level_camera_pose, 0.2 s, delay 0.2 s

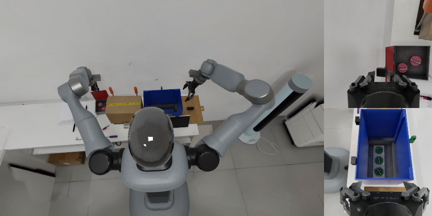R 153 1021 684, -41 91 -2, -7 0 100, 101. L -524 1138 825, -5 95 31, 16 31 -94, 33. Camera 1323, 0 87 50, 100 0 0
R538755421459591498493500600101 L369785456495595531516531406033

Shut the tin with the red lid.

R538755421459591498493500600102 L370785452494592539515539409034
